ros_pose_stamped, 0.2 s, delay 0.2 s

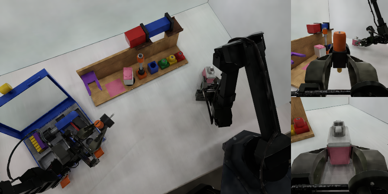R 327 -403 30, 84 -47 -28, -50 -86 -4, 38. L 340 86 143, 29 -96 4, -96 -29 0, 26. Camera 153 15 763, 31 -17 -94, -51 -86 -1
right_pose: {position: {x: 0.3268, y: -0.4034, z: 0.0300}, orientation: {x: 0.769, y: -0.219, z: 0.583, w: 0.142}}
right_gripper: {position: 0.0383}
left_pose: {position: {x: 0.3405, y: 0.0857, z: 0.1430}, orientation: {x: 0.555, y: -0.412, z: 0.579, w: 0.432}}
left_gripper: {position: 0.0259}

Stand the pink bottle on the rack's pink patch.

right_pose: {position: {x: 0.3314, y: -0.3963, z: 0.0513}, orientation: {x: 0.771, y: -0.207, z: 0.587, w: 0.135}}
right_gripper: {position: 0.0000}
left_pose: {position: {x: 0.3404, y: 0.0856, z: 0.1429}, orientation: {x: 0.555, y: -0.412, z: 0.579, w: 0.432}}
left_gripper: {position: 0.0000}
